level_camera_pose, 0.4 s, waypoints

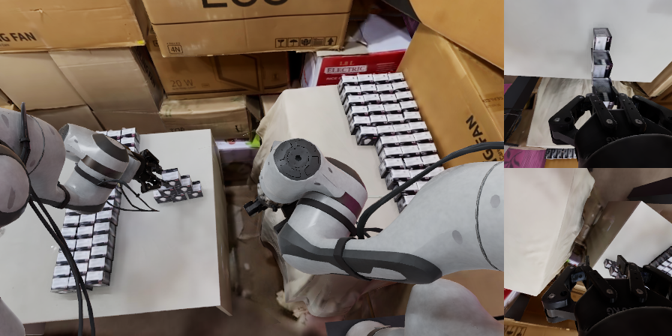R 38 788 285, -9 98 15, -84 1 -55, 57. L -273 974 430, 49 87 8, -16 0 99, 32. Camera 1136, 0 90 43, 100 0 0
R510697321491598515416501445057 L432743358549587508484500599032

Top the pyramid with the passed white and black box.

R510697321491598515417501445057 L432745358549587508483500599006
